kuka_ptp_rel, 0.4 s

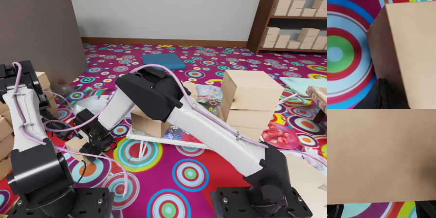R joints 63 156 105 -8 9 3, 289 274 79, 36 37 -86, 82 -56 11, 72. L joints 36 165 115 -64 30 84, 365 391 59, 1 -61 -79, -66 -60 45, 0. Camera -183 11 623, 82 -3 -57, -2 -100 2

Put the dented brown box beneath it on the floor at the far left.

R: PTP_REL {A1 0.00, A2 2.73, A3 0.25, A4 -1.70, A5 -0.32, A6 0.03}
R: GRIP(72.6)
L: PTP_REL {A1 0.40, A2 2.44, A3 2.47, A4 2.26, A5 -0.09, A6 0.03}
